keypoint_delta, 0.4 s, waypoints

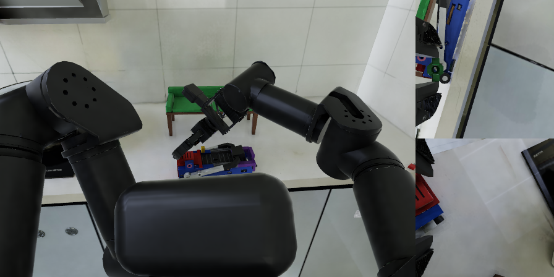R -89 505 672, -62 77 15, 42 18 89, 82. L -60 521 523, 1 48 88, -95 28 -15, 35. Camera 562, 0 55 83, 100 0 0

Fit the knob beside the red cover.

R500500500498499496502501504 L505507506535489507470510495
